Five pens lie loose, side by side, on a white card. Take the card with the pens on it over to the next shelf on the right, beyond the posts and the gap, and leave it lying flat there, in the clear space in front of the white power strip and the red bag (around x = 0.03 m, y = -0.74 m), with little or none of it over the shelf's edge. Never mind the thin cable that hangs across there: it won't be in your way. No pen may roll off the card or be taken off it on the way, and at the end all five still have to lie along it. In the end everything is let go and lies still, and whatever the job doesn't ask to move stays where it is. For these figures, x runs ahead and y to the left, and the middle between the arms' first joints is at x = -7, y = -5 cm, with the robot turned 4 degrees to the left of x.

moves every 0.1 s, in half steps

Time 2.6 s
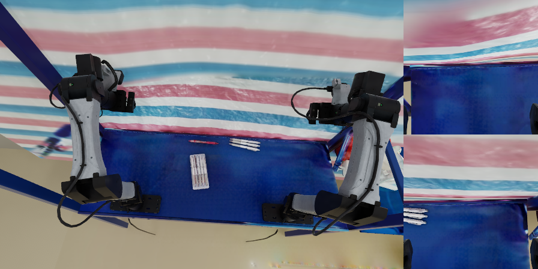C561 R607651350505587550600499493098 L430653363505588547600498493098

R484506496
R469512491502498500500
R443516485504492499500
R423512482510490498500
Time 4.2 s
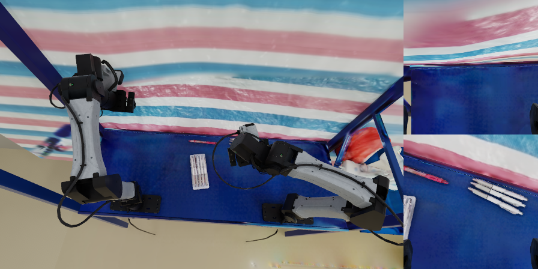C561 R540680331490579561597494523098 L430653363505588547600498493098

R405572458524518506500
R406572455525518508500
R396560454524518513500
R385548452523518519500
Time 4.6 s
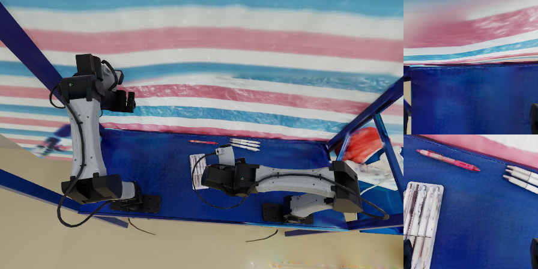C561 R522696321493574567597491521098 L430653363505588547600498493098

R390542457524518521500
R395532460522518523500
R420524468519516520500
R436520473516514517500
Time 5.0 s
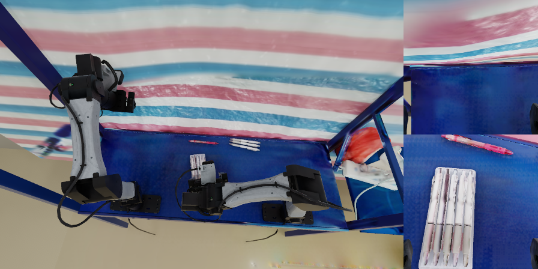C561 R508706314494569573599492515098 L430653363505588547600498493098

R450508481514512515500
R457500486512508516500
R478494493509506512500
R489488497506504509500
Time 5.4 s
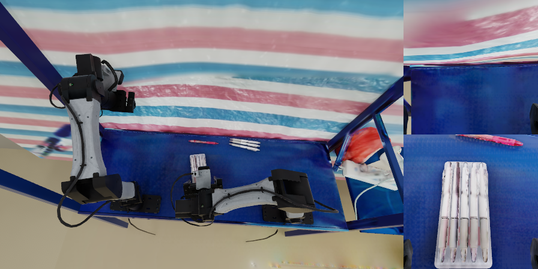C561 R504709312495567574599495511098 L430653363505588547600498493098

R492486500506502507500
R489486499506500507500
R489486499505500505500
R492486500505500505500
R492486500505500505500
R491486498505500505500
R492486500505500505500
R490486500505500505500
R490486500505500505500
R492486500505500505500
R489486499505500505500
R489486499505500505500
R489486499505500505500
R499506513506500500500
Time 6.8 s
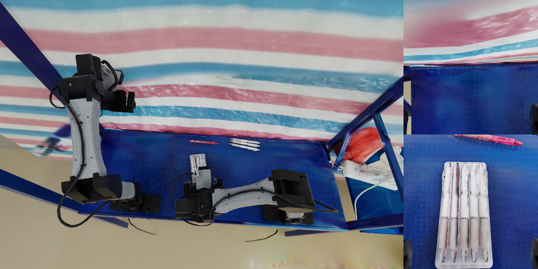C561 R504709312495567574599496511098 L430653363505588547600498493098

R508526525505500495500
R506538540507500494500
R504544550507500494500
R500548549505498495500
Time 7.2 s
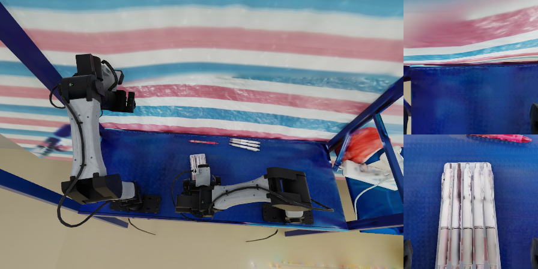C561 R503715317493566575599499510098 L430653363505588547600498493098

R503550545502496493500
R506554542500496492500
R508556539500496490500
R509552529501498489500
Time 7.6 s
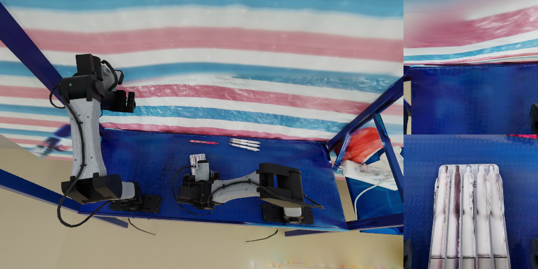C561 R502723323492566574599500510098 L430653363505588547600498493098

R511546518501498489500
R511536510502498491500
R514534507502498491500
R521538503501500487495
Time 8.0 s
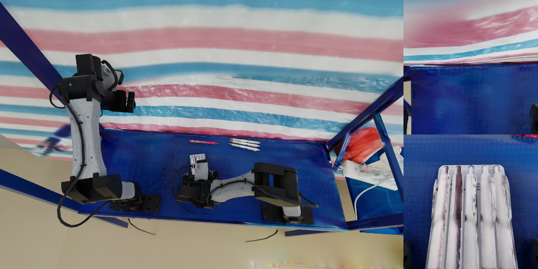C561 R501725325491564576599500511098 L430653363505588547600498493098

R529542501499500486495
R533546498496500484489
R534552496494500483491
R533550494491500482485
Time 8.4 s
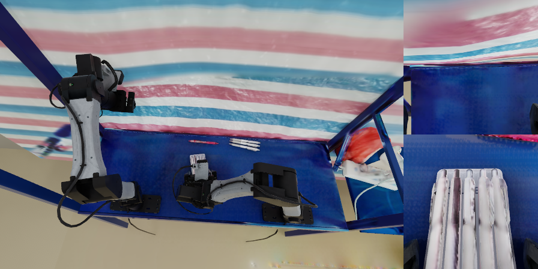C561 R501725326491562578599500511087 L430653363505588547600498493098

R531550492491500482488
R529550493490500484482
R529548493490498484486
R521540493491498488492
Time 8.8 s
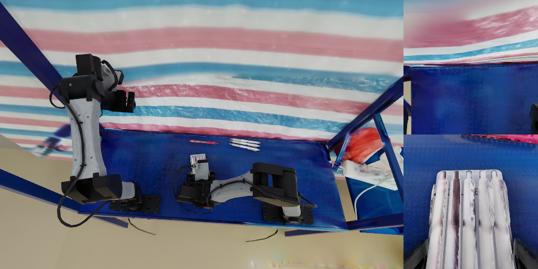C561 R501725326492561578599500510069 L430653363505588547600498493098

R513532493491498490493
R500500494496498499493
R487468497502498508490
R479454497500498510490
R469438499499498513490
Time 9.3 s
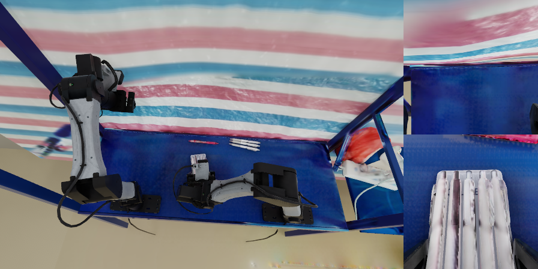C561 R502724326493562578599499510069 L430653363505588547600498493098

R470428503499498515490
R473420509502498516490
R500430508502500510490
R520444507503500503490
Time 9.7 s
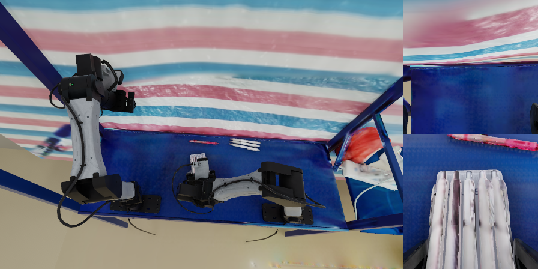C561 R502719325491565576599500512069 L430653363505588547600498493098

R526448512
R531454515505502503490
R527460516505502505490
R520464516507502504504
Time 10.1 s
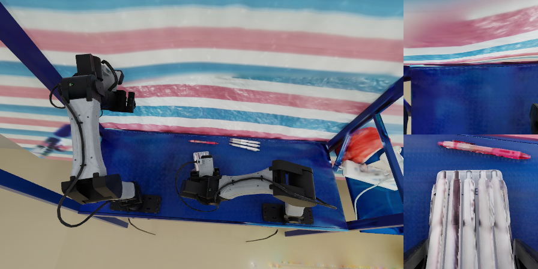C561 R506715326491565575599499512069 L430653363505588547600498493098

R511476512507502502500
R502484510509502502490
R502484510507502502490
R502484510507502502490
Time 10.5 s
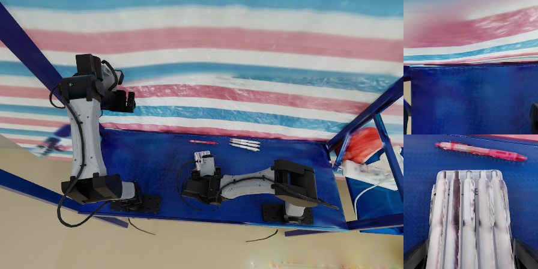C561 R507715326492565575599499512069 L430653363505588547600498493098

R502484510507502502490
R502484510507502502490
R500484510507502502490
R500484510507502502504
R502484508507502502490
R501484506507502502493
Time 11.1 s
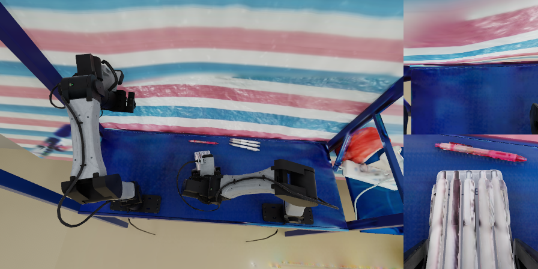C561 R507715326492565575599499512069 L430653363505588547600498493098

R501486506507502502493
R500486506507502502493
R500486506507502502490
R500486506507502502490
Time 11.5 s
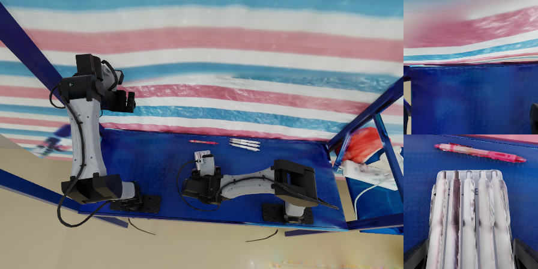C561 R507715326492565576599499512069 L430653363505588547600498493098

R500486506505502503490
R500486506505502503490
R499488504
R499488504
R499488504505502503504
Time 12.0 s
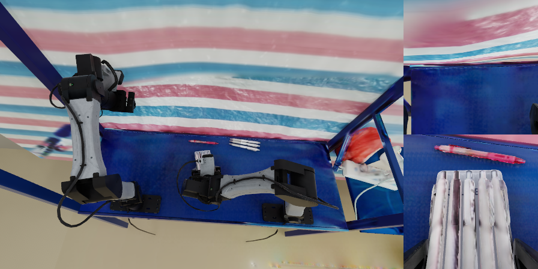C561 R507715327492564576599498512069 L430653363505588547600498493098

R499488504505502503490
R499488504505502503493
R499488504503502503493
R499490502503502503493
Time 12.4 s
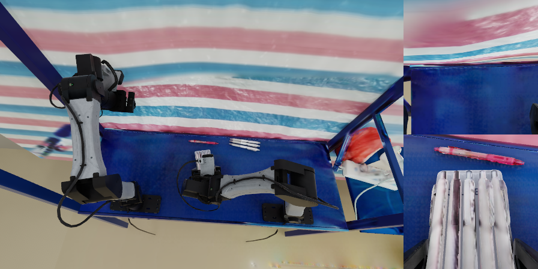C561 R507715327492564577599498512069 L430653363505588547600498493098

R499490502
R499490502
R499490502
R499490502
R499490502
R499490502
R498492500
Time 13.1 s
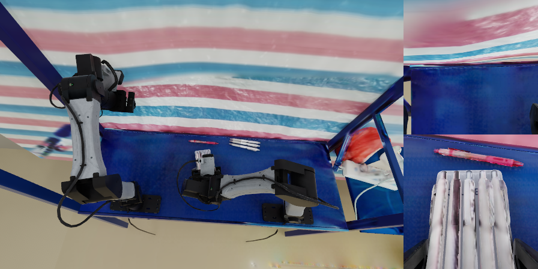C561 R507714327492563577599498511069 L430653363505588547600498493098

R498492500
R498496500
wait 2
R511498501
R526498504498498500490
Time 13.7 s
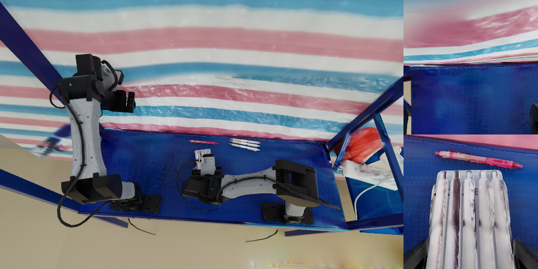C561 R508713327492563577599500511069 L430653363505588547600498493098

R542500510
R550504512
R561510514497496495490
R570512516497496495490
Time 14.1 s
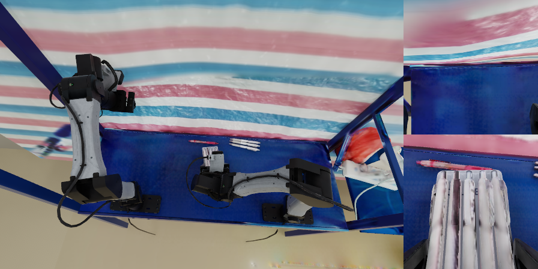C561 R517712330491561578600502509069 L430653363505588547600498493098

R587514518497496495490
R597514517496494493490
R609516514494492491490
R611516514494490491490
